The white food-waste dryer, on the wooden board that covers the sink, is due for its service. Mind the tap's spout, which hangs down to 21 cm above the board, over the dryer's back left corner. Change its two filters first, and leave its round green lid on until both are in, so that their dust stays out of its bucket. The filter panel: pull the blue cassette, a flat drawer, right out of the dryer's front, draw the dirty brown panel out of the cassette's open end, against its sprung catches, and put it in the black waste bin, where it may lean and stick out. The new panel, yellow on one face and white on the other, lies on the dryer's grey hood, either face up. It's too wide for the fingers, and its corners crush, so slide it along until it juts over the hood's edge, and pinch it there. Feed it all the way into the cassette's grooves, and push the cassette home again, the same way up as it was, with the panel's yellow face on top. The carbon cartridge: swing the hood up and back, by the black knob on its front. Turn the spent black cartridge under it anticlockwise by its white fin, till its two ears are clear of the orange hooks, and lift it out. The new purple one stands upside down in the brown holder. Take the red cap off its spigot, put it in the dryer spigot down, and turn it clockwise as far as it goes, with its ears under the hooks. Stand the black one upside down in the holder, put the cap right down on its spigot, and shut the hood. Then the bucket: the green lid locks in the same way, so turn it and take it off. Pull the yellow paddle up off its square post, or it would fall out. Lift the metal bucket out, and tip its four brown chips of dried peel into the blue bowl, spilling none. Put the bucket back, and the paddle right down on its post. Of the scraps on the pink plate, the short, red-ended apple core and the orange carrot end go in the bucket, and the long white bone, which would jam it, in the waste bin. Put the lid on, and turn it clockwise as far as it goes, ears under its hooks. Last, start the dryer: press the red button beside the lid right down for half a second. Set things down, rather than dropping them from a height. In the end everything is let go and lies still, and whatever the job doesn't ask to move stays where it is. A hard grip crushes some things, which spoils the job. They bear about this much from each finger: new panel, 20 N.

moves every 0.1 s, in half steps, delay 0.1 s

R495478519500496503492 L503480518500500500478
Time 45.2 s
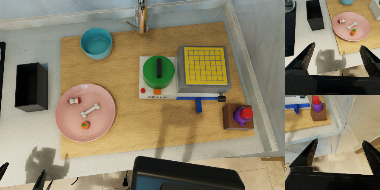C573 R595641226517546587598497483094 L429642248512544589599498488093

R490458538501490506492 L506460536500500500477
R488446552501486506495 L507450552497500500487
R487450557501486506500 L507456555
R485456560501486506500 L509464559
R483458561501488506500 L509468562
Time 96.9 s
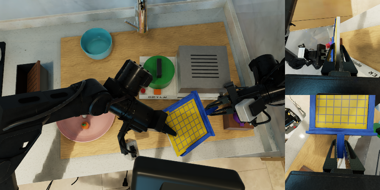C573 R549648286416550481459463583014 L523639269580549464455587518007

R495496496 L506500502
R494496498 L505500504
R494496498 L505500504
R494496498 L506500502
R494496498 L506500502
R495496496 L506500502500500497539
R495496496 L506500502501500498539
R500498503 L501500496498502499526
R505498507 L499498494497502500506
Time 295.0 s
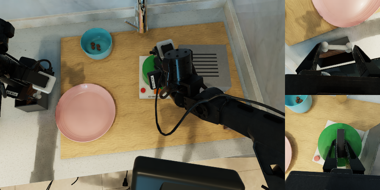C573 R515650322478568570596504527014 L424647305517599501477505403065

R500504497500530497490 L433514522491464498490
R500504497498530499490 L431522524493466499490
R500504497498532499490 L435530522494470501490
R498504496497530497490 L442536520494472501490
R498504496497516497490 L466524511496482499490
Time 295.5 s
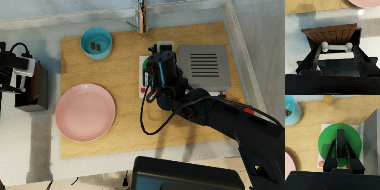C573 R515650322497568573600504500014 L410651310517598502502501400065

R495504496 L481530505497490500490
R497502497 L490536502497494500490
R497502497 L492536501
R497502497 L497520497498496499490
R497502497 L498518496
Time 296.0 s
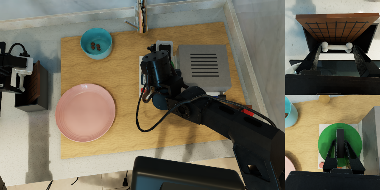C573 R515651322501569573600503496014 L405660312517598501509500400065

R497500497 L500516497
R497500497500498500490 L501516498
R497498497 L503514497
R497498497 L503514497
R497496497500496500490 L503514497
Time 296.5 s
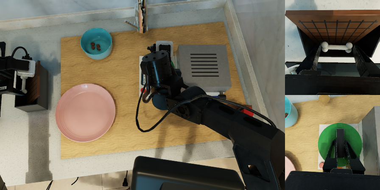C573 R515651322501569573600503496014 L405664312517599502510500401065

R497496497 L503512497
R500496497 L503508497
R500496497 L503504497
R500496497
R498496499
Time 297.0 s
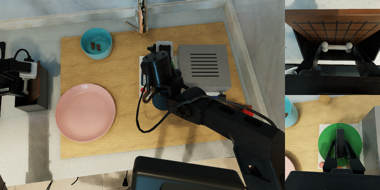C573 R515651322500568573600503497014 L405666312517598502510500400065

R498496499
R498496499 L503498500
hold
hold
hold
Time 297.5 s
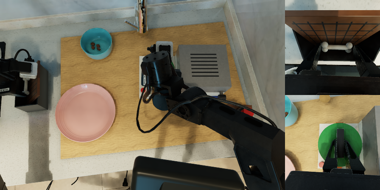C573 R515651321500569573600502497014 L405666312517598502510500401065

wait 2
R500498500502500501537 L500498500500500500518
R500498500502500501537 L500498500500500500518
R500496503502500501529 L500500500500500500514
R502496504502502501509
R502496504
